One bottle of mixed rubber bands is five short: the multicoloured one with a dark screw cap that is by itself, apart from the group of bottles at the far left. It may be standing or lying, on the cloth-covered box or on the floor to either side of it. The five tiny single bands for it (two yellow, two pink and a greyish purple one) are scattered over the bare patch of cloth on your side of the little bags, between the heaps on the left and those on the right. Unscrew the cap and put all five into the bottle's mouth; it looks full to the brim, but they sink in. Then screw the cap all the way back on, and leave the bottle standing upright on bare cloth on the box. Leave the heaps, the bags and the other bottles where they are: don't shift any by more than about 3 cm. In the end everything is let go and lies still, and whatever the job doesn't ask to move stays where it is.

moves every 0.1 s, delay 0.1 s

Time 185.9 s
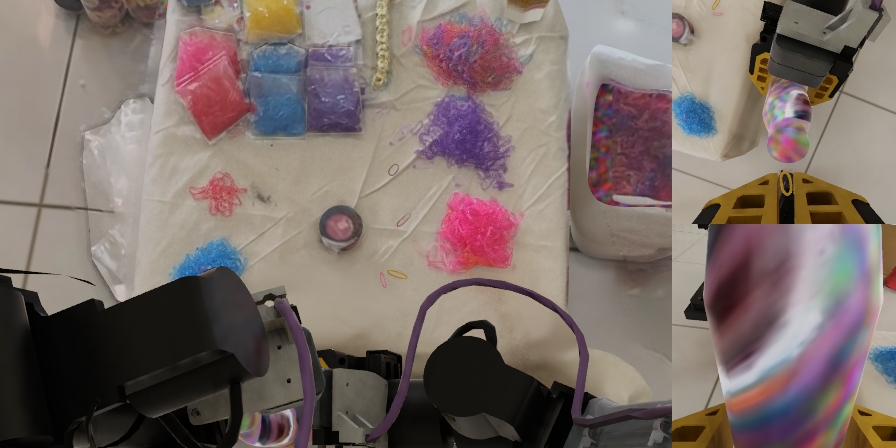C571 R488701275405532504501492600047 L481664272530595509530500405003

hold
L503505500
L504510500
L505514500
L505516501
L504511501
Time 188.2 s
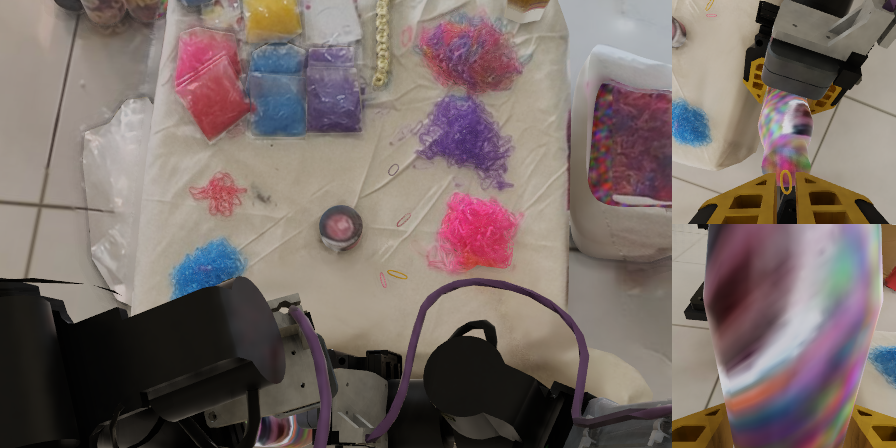C571 R488701275405532504501492600047 L483669273531595509530499405010

hold
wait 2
L507498512
L514496523500501501500
L528491544501502503500
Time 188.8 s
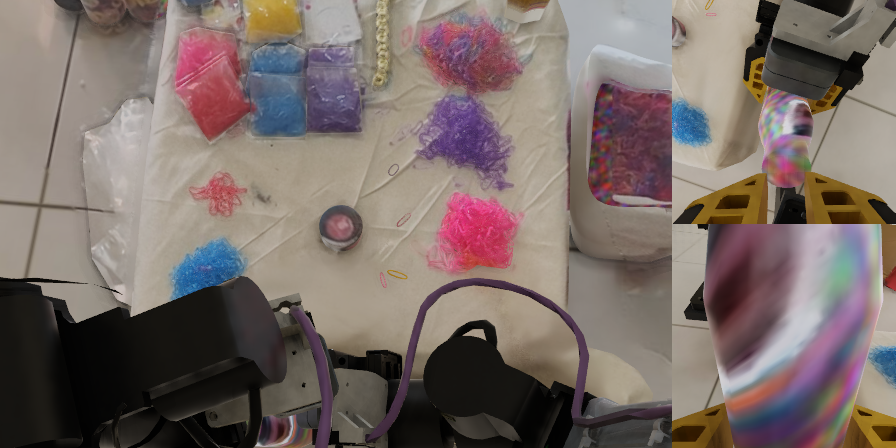C571 R488701275405532504501492600047 L484670274529595509530500405015

L541484560501504503500
L547489566501507503506
L546500565501509505506
L540523553500510506506
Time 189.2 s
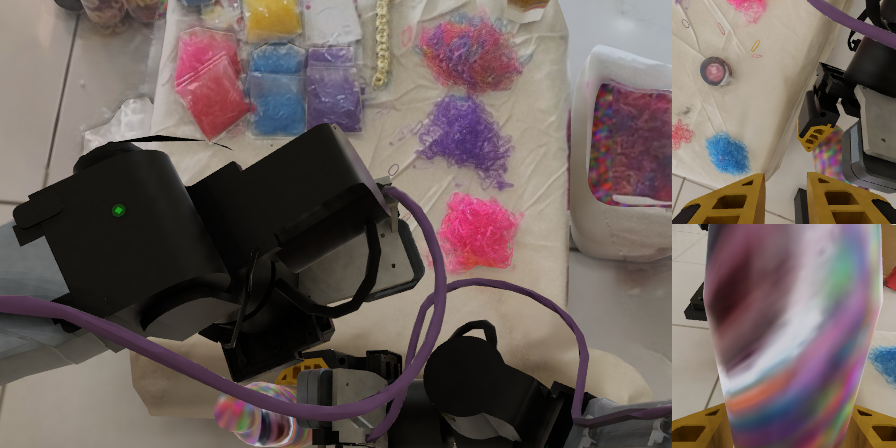C571 R488701275405532504501492600047 L499668295524597511532503405020

L538539546500510507500
L533555536500509506500
L534561535501507505500
L528561528501505504500
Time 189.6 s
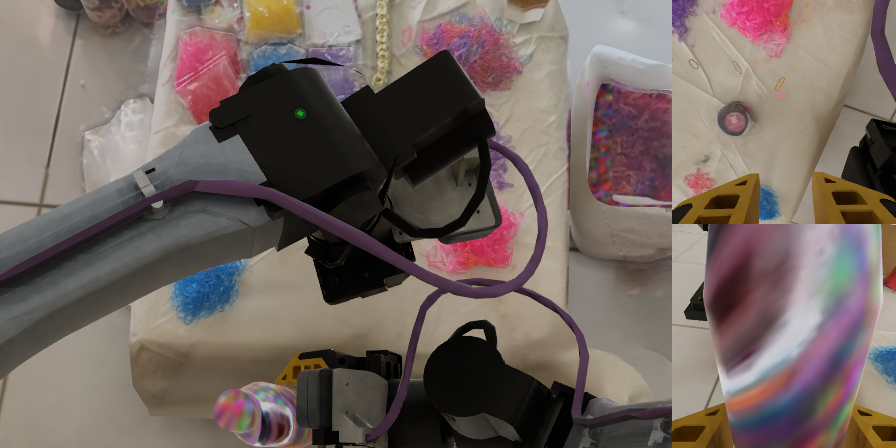C571 R488701275405532504501492600047 L509683305516599507525503403023

L521560521500504506500
L510551512498503507500
L502546504497503509500
L498533500497502508500
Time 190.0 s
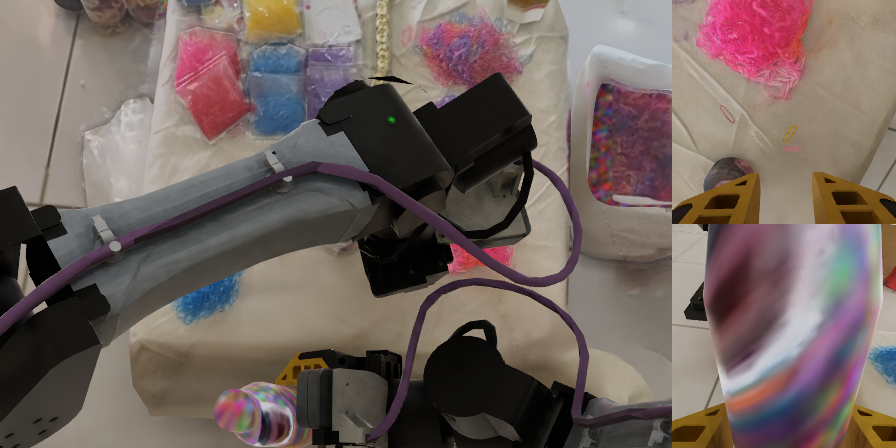C571 R488701275405532504501492600047 L516701309510599504522502403023

L496525499498502507500
L495517499498502505500
L495512499499502504500
L494511499499502504500
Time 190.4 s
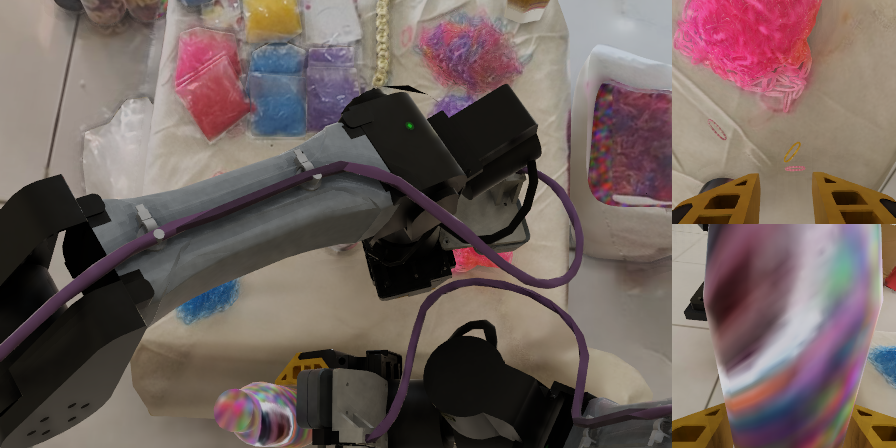C571 R488701275405532504501492600047 L516706309508600503522501403023

L494511498498502505500
L494510498498502505500
L494510498498502505500
L494509499498502505500
L494509499499502505500
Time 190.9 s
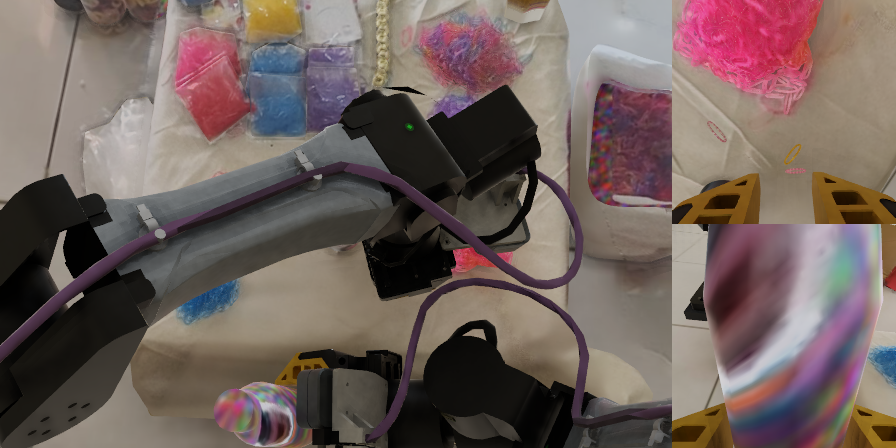C571 R488701275405532504501492600047 L516707309508600503522501403023

L495507499499502504500
L496504500499502503500
L496504499499502503500
L496504499499501503500
L496504499499501503500
L496504499499501503500
L496504499499501503500
L496504499499501503500
L496503499
